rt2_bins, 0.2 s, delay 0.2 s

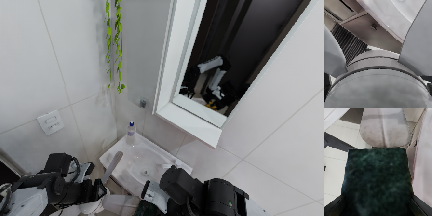R 111 -83 258, 20 44 -88, 75 -64 -15, 57. L 269 97 156, 5 -51 -86, -27 -83 48, 93. Camera 48 23 763, 67 -42 -61, -39 -90 19

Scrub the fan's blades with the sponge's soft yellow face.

0 128 127 129 128 127 127 145 128 128 128 128 128 128 62
